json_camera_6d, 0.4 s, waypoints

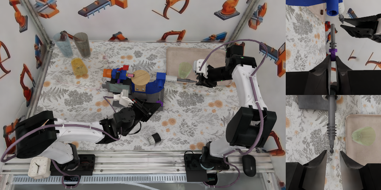R 253 -66 903, -69 8 72, 11 -97 22, 23. L 59 43 840, 60 -60 52, 28 -46 -85, 8. Camera 954, 2 -49 -87
{"right": {"position": [0.253, -0.066, 0.903], "rotation": [-0.711, -0.238, -0.662, 0.115, -0.968, 0.225], "gripper": 0.023}, "left": {"position": [0.059, 0.043, 0.840], "rotation": [-0.748, -0.655, 0.108, 0.276, -0.456, -0.846], "gripper": 0.008}}

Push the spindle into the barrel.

{"right": {"position": [0.242, -0.064, 0.906], "rotation": [-0.709, -0.245, -0.662, 0.098, -0.963, 0.251], "gripper": 0.022}, "left": {"position": [0.059, 0.043, 0.840], "rotation": [-0.747, -0.656, 0.109, 0.277, -0.455, -0.846], "gripper": 0.000}}
